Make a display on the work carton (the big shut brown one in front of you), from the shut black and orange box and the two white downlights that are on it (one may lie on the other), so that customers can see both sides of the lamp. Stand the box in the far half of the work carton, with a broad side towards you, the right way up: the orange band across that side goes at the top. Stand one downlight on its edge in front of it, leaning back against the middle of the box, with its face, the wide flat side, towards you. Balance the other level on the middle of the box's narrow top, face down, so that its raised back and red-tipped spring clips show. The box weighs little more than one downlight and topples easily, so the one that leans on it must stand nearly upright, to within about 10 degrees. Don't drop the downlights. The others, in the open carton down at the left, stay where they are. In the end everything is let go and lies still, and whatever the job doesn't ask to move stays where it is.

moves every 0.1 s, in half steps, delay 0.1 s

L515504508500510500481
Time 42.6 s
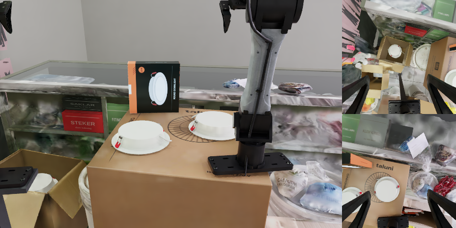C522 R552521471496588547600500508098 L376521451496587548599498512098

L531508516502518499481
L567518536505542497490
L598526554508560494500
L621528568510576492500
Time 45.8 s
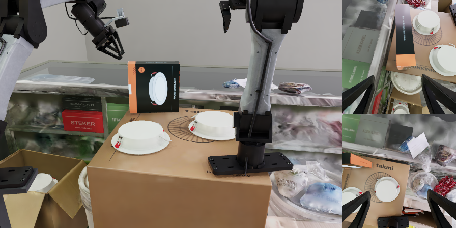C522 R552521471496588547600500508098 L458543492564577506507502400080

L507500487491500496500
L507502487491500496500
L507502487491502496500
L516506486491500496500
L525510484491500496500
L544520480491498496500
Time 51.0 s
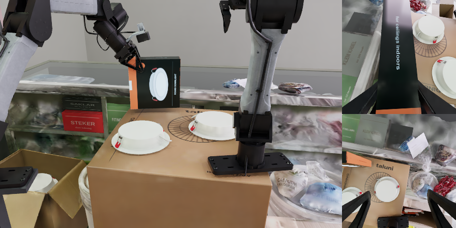C522 R552521471496588547600500508098 L476552489567574507509501400041

L514418477458464477490
L514432470438450476490
L514442469424438476490
L514446470416432474490
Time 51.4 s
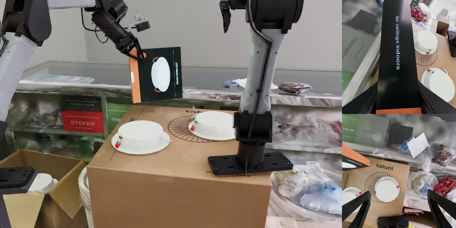C522 R552521471496588547600500508098 L477547487569572505532477408041

L513448472411428475490
L513450474409428477490
L514456479409428477490
L511462480407430478490
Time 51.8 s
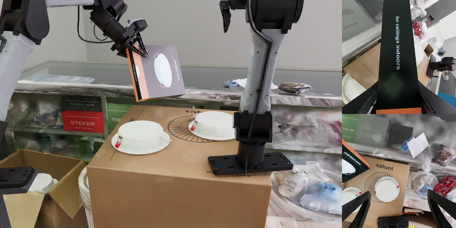C522 R552521471496588547600500508098 L478544484572570502558442444041

L510464484404430480490
L511462490406430480490
L510466494405430484490
L509472498403430485490
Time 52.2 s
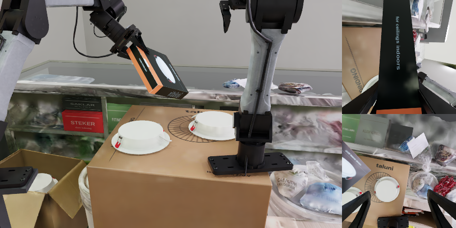C522 R552521471496588547600500508098 L479544482574567497567426499041

L505478503402430487490
L504482507402432489490
L503492513401432493490
L504502517400434495490
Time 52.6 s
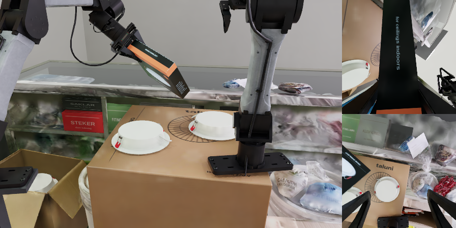C522 R552521471496588547600500508098 L479541482576564495557437553041

L505516522399436499490
L503528521397436500490
L501532519404442502490
L500532515413448500490
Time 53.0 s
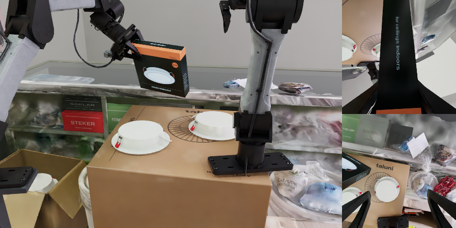C522 R552521471496588547600500508098 L479544485577564492534470589041

L501532511435464498490
L502536509454476494490
L502540507470488494490
L502548507481494495490
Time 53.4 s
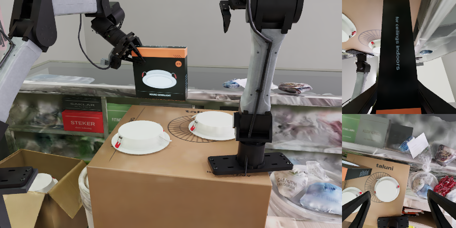C522 R552521471496588547600500508098 L479549486576564489520493598041

L500544508486496498490
L498544510490496499490
L493544511491496504490
L491552510490496506490
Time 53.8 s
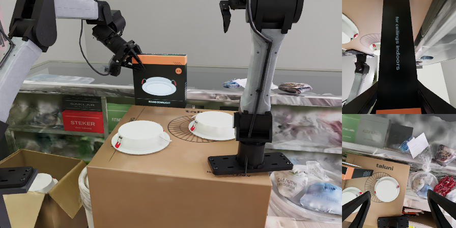C522 R552521471496588547600500508098 L478555485575565488518498598041

L489544510492496506490
L489544510490496506490
L492536508491496504490
L496530509493498502490
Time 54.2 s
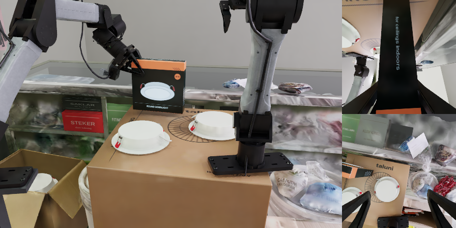C522 R552521471496588547600500508098 L477558485573567488517499599041

L496526509492498500490
L496526507492498500490
L496524507492498500490
L496524507492498498490
L496524507492498498490
L496524507492498498490
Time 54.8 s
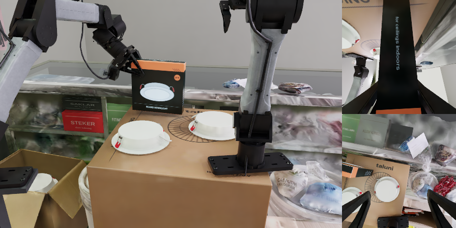C522 R552521471496588547600500508098 L477558486573567488517499599041

L498520508494498499490
L498518508494500499490
L499518506494500499490
L499518506494500499490
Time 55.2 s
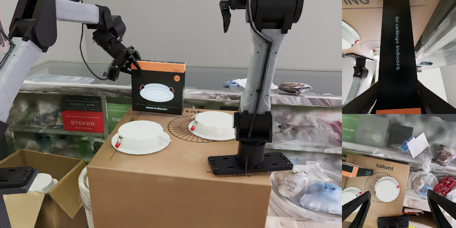C522 R552521471496588547600500508098 L477559486573568488516500599041

L499514504494500499490
L499510504
L499510504
L499510504
L499510504
L499510504
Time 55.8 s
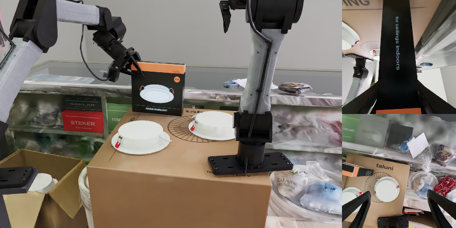C522 R552521471496588547600500508098 L477560486573568488516500599041

L499508504
hold
hold
hold
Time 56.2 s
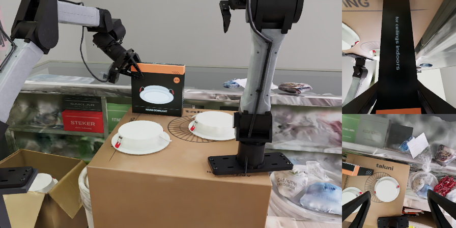C522 R552521471496588547600500508098 L477561487573567487516502599041

hold
hold
R500500500500500500467 L500500498500500500535
R500500500500500500467 L500500498500500500535
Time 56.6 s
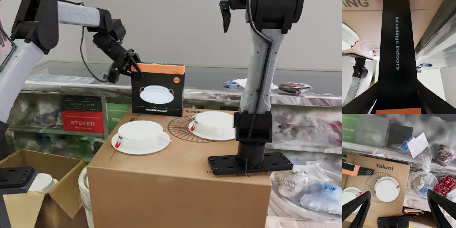C522 R552521471496588547600500508083 L477561487574566487516502599051

R498502500500500500482 L500500500500500500523
R499502498
R486518484500490500500 L489498501
R474532471502480500500 L479494503
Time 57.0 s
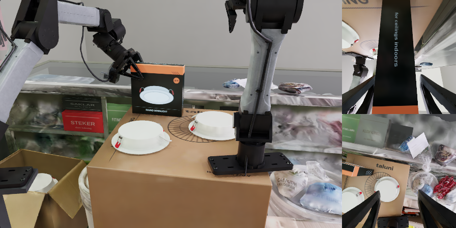C522 R552522471496589546600500508065 L477560487574565486516502599074

R455550449503466503500 L450482508
R439554439509454504500 L427470510
R428560436511446505500 L410466504501502502500
R423562437511442505500 L407470493501506502500
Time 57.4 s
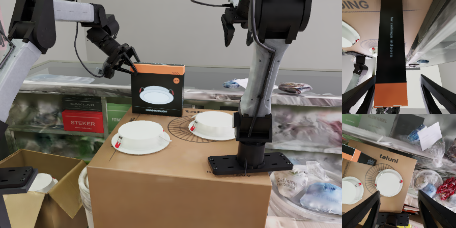C522 R546533459488589543597501525065 L469554491576564490514498599074

R422564441513442505500 L416488458521518491500
R424566441511442505500 L429488430543530478500
R425566439511442507500 L437486399572544463500
R425564439511444507500 L446464406605552446500
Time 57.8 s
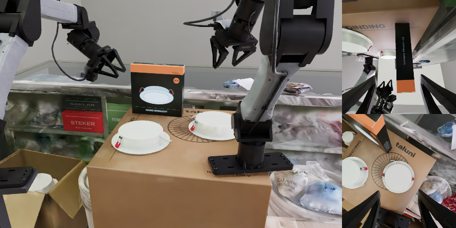C522 R535546447474588539586502551065 L455558481579560487523492597074

R425566437511444507500 L451470411621556438500
R426568435510444509500 L450486413626558435500
R427566438508446508500 L453524418621556440500
R428566444508450508500 L455552418612552442500
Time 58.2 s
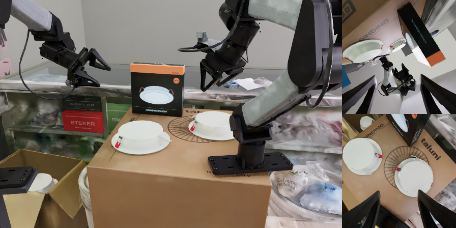C522 R524558435462587532566502575065 L445558466592539491533440573074

R422562457508452510500 L457572417602548448500
R423558470508458510500 L456592412593546450500
R423552486508462508500 L451614401587546450500
R420548496510464511500 L446622389588546448500
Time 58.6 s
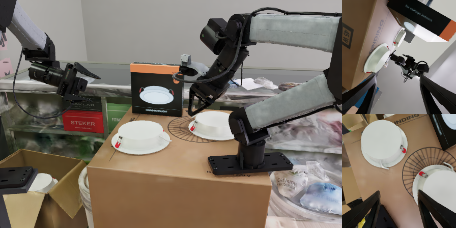C522 R513570425452586518541503591065 L440568460596526486529412538074

R433536505510474509500 L455622393580542452500
R444524508508480508500 L465622396574538455500
R462504511510490511500 L480602410557532463500
R476496512508496508500 L491578423542526472500
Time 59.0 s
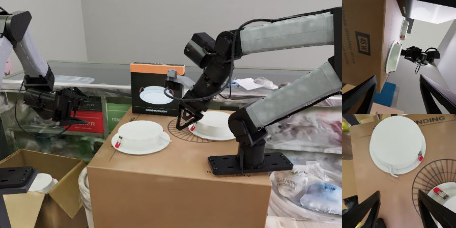C522 R505576425449585513528502596065 L435585452597515481518402511074

R487496509504500507500 L498538442527520482500
R491496504 L499496463517514492500
R493498502 L499482473507512498500
R496498501 L499482473498510500500
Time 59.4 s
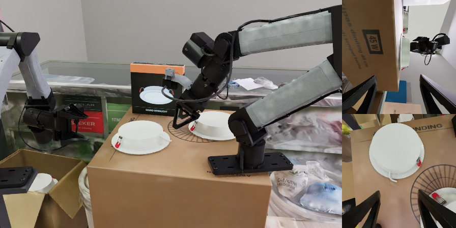C522 R504576425447584514528501596065 L435592448597511478511401496074

R496500501 L499482473494510500500
R496500501 L499482473492510500500
R496500501 L499482473491510502500
L499484473489508501500
